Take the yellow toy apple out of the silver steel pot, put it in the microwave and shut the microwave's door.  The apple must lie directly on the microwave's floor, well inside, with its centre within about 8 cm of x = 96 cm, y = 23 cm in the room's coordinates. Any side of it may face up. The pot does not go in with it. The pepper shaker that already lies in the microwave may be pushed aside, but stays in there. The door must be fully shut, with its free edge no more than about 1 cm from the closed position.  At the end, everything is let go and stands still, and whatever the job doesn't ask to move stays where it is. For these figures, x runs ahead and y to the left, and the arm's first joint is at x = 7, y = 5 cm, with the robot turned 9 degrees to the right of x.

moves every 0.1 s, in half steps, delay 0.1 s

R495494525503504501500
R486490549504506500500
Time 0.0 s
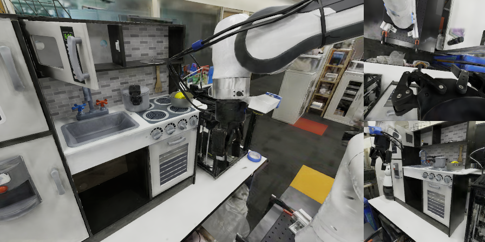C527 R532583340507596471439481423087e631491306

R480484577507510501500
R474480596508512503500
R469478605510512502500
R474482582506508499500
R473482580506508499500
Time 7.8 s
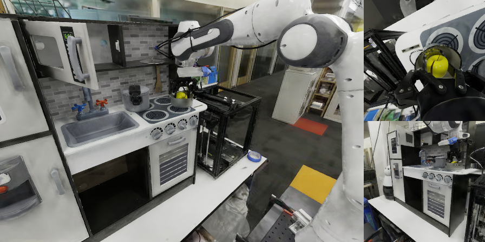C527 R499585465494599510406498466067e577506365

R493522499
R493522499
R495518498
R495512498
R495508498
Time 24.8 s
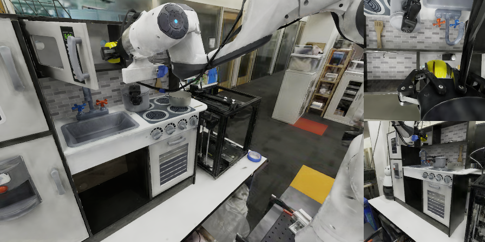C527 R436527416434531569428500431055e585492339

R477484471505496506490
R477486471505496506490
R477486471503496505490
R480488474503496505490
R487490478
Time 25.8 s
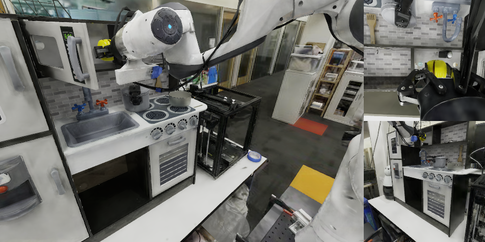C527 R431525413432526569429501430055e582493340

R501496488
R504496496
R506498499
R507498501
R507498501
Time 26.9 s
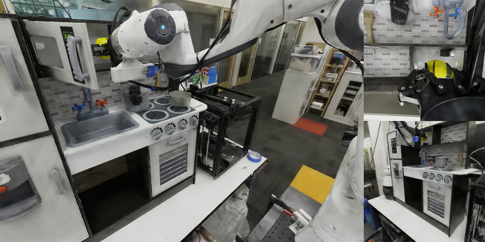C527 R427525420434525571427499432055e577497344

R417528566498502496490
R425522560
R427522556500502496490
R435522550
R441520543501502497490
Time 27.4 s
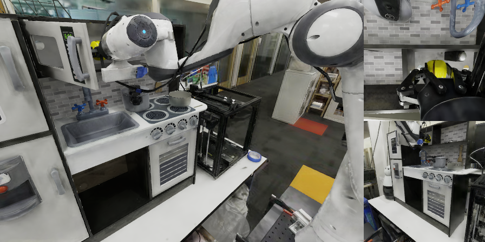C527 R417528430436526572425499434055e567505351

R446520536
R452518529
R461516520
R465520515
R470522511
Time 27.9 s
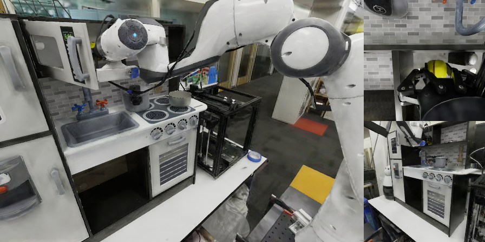C527 R412529435436525573424498435055e562511355

R471526510
R473528509
R474528506499500494490
R477524503499500494519
R479520499499498494519
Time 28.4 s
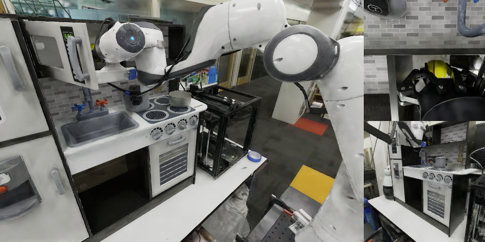C527 R410532437437525573424498435055e560513356

R481516498502498495519
R483514497502498495512
R483516497502498495500
R483516497502498495500
R486516498
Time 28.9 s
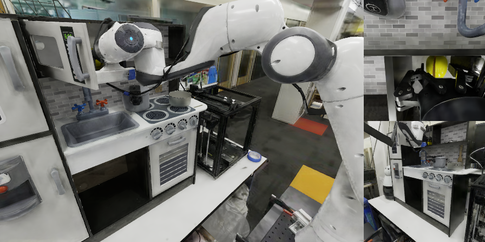C527 R409532437437525573424499435073e559515356

R488512499
R494506501
R498506501
R501506502
R503506501
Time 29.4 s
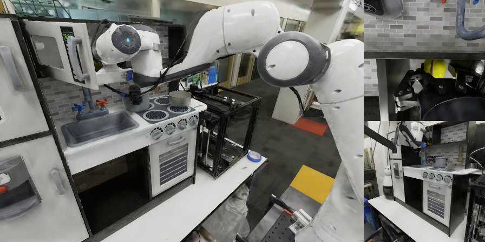C527 R407534437437526573425500434073e557516356

hold
R504494500
R504492498
R504492498
R504494498
R504496498
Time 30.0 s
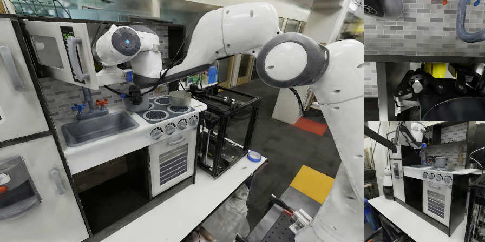C527 R407534437437526573424500434073e557517357

R504496498
R504498498
R504498498
R504498498
R504500498
R504502498
R504504498
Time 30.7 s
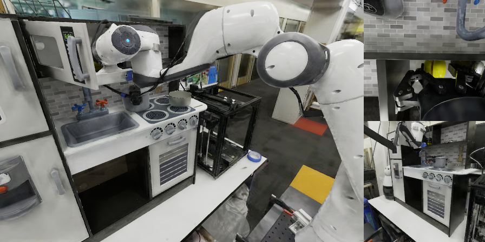C527 R407533437437526573424500434073e557516356

R504504498
R504504498
R504504498
hold
hold
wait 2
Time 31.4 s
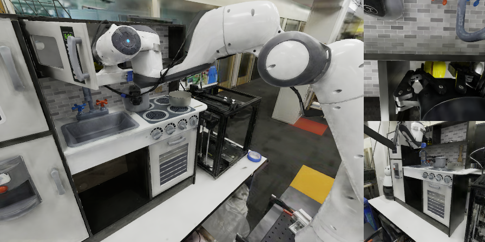C527 R408534437437526573425501434073e557516356

hold
hold
hold
R515496481
R532492462
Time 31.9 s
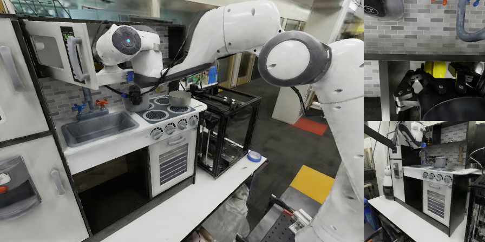C527 R408534436437526573424500435073e559514355

R549486442
R562482427
R565484429
R570478429500500496500
R573472430497500495500
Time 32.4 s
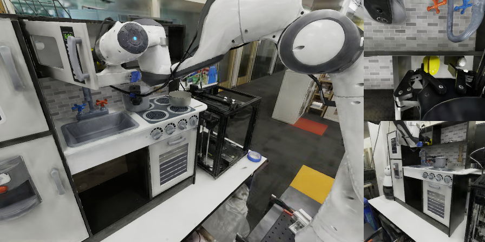C527 R416531426436526572425499434073e567505349

R572466433496500493500
R578446423493498490487
R582428414490494485487
R583410403488492481480
R583402398490490480490
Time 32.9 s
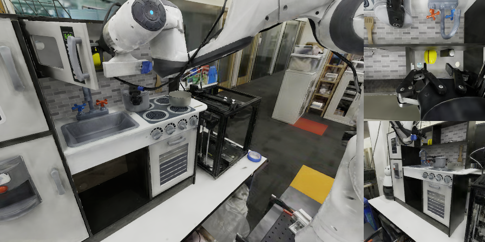C527 R428520413436534569426496433060e580495340

R568404390490492480478
R549410384493492481487
R520418374494494483472
R495424369497494486482
R477438382498496487471
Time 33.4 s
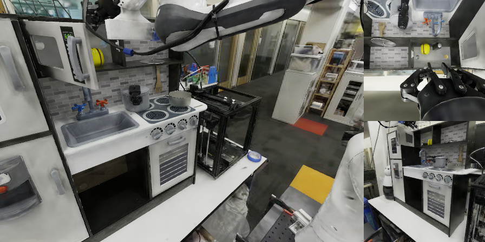C527 R438502391437544565427497432030e592489329

R463444398499496489478
R455446413498498492488
R457458445499496494500
R446468444498496496494
R435476441497498495494
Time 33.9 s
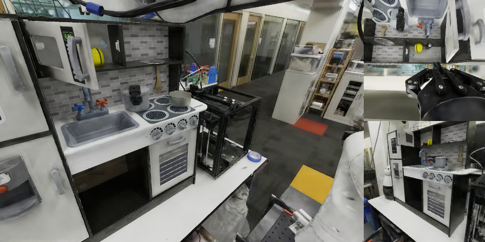C527 R437494373439546565426499432006e592489325

R429478430
R421482423
R419488422499500498500
R421492432
R426518445498502501490
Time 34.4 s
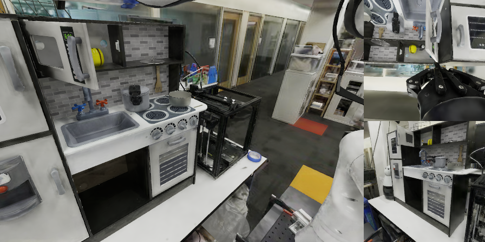C527 R430494358441549565426501432002e585491326

R434544457
R445544476
R464554500
R481560521
R489548523
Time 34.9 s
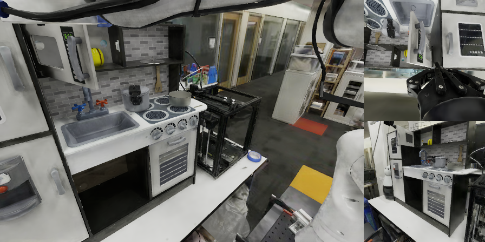C527 R424504353443550565425501434000e579493326

R504528545
R520508564503496505500
R529494568503496505500
R537492573503494505500
R538496573500492504500
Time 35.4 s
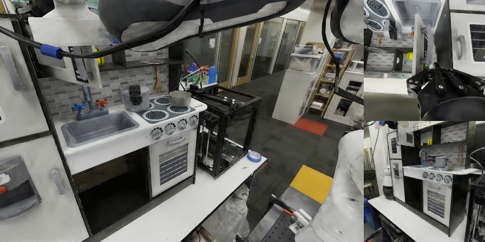C527 R428509365443549566425500434000e583491327

R535500565502492504500
R530500570503490501500
R523500573503488501500
R516498568503488501500
R508498574504488500500
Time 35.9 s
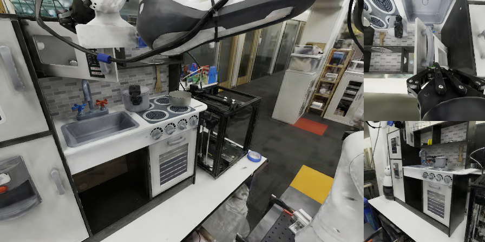C527 R435510381441547565425498433000e590489328

R500498576504488500500
R494496570504488500500
R487498573504488500500
R477496576504486500500
R469496569504486500500
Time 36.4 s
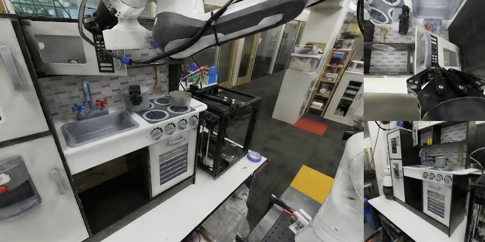C527 R438511396439546565427499432000e591489331

R456498573504486500500
R446496576504488500500
R444492559504488503500
R439488557504488503500
R437488554505488502500
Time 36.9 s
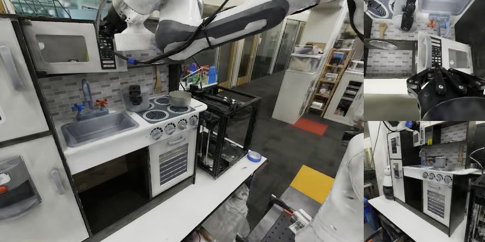C527 R436513409437545563429499430000e588491335

R439486548505490502500
R440486545505490502500
R442486540504490503500
R444486535504490503500
R448484530505492502500
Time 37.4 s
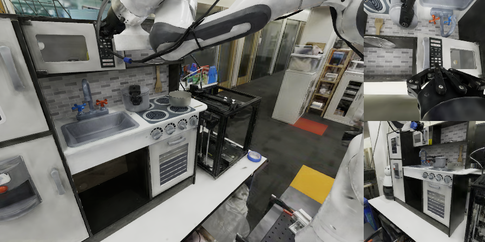C527 R432513416436545563429499429000e583493339

R451484527505492502500
R452486524505492502500
R454486525504492500500
R454486525504492500500
R458486523503492501500
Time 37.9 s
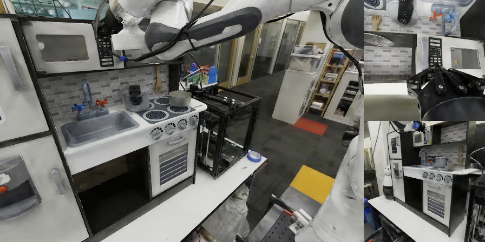C527 R430513419436545563430499429000e580494341

R460488518503492501500
R464488513504494500500
R467488510504494500500
R469488509504494500500
R469488509504494500500
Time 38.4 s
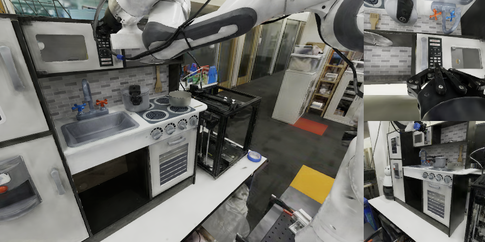C527 R429513420436545562430499428000e578496343

R472488507503494501500
R478484504
R487482504
R495484503
R500490500
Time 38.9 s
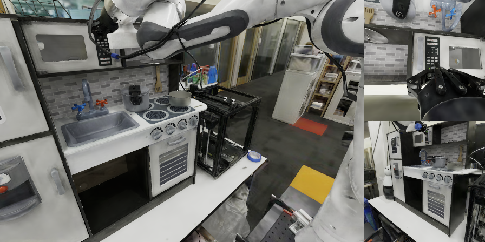C527 R425512421434544561432500427000e576497344

R502494499
hold
hold
hold
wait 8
R517498485501500502514
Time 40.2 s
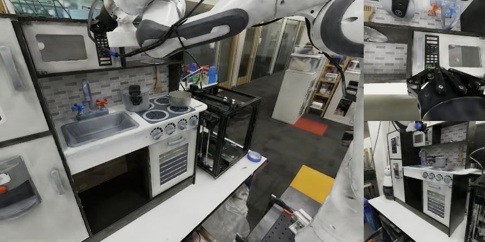C527 R424511421434544561432500427000e576497344

R529496468501500502511
R546492453500500500532
R556492443500502500522
R553496449499504498521
R553500449499504498540
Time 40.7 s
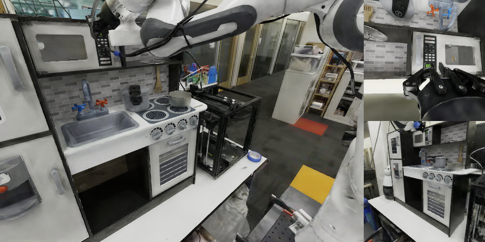C527 R428509416432543560434500425031e580495342

R548504454499506498534
R543506456497506499531
R539506461498506501524
R535506467498506501538
R532506471500504500529
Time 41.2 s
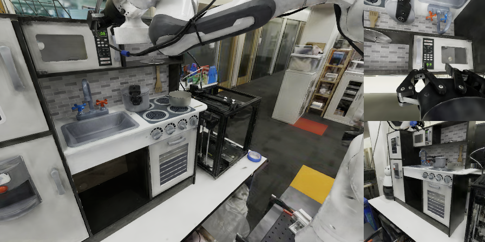C527 R433508410433543560433500425067e586492337

R530506471500504500520
R529504472500504500511
R528504471
R523504475
R521504479
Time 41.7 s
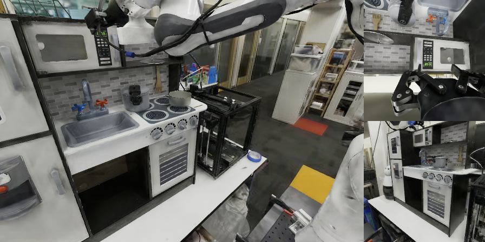C527 R436508407433543560434500425087e588490335

R516504483
R513504487
R512504488
R512504488
R513504489
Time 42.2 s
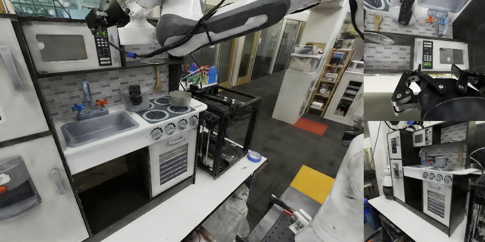C527 R436508406433543560433500426087e590490334

R511502495
R508500498
R505500502
R502502504
R500502504
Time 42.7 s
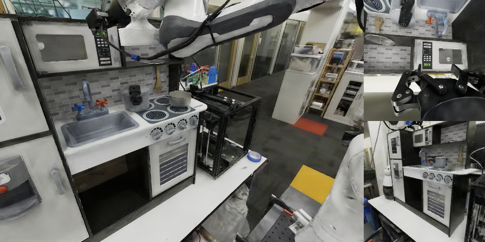C527 R438508405433543561432500426087e591489333

hold
hold
hold
hold
hold
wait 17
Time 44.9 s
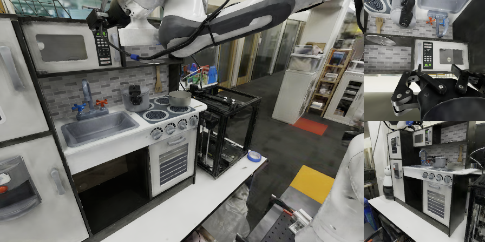C527 R438509406434543561432500427087e591489333

hold
hold
